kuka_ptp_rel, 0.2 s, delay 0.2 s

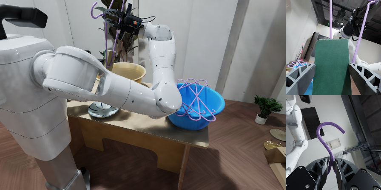R joints -44 -45 71 -98 60 -38 70, 346 -82 581, -27 91 32, 41 -19 89, 13. L joints 16 -34 10 -101 -102 -21 -45, 405 -22 357, 14 -95 27, -94 -4 34, 58. Camera -286 -516 637, 79 33 -51, 38 -92 0

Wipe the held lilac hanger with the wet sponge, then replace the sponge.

R: GRIP(0.0)
L: PTP_REL {A1 -0.68, A2 -0.47, A3 -2.89, A4 0.41, A5 -0.60, A6 3.53, A7 0.53}
L: GRIP(17.0)
